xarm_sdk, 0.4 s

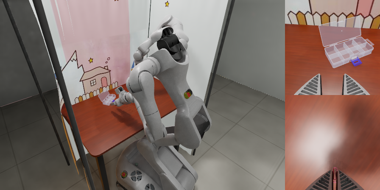R 400 -277 51, 1 2 -100, -94 -33 -1, 6. L 420 27 68, 78 -10 -62, -12 -99 0, 37. Base. Camera -452 791 923, 50 -66 -56, -80 -60 0
right.set_servo_cartesian([400.1, -277.2, 50.9, -179.2, 0.7, -70.5])
right.set_gripper_position(39)
left.set_servo_cartesian([419.7, 27.4, 67.6, -180.0, -52.0, -7.1])
left.set_gripper_position(261)
base.move(0.0, 0.0, 0.0)

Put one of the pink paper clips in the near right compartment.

right.set_servo_cartesian([464.4, -196.7, 60.4, -178.4, 2.3, -88.4])
right.set_gripper_position(6)
left.set_servo_cartesian([419.7, 27.4, 67.6, -180.0, -52.0, -7.0])
left.set_gripper_position(271)
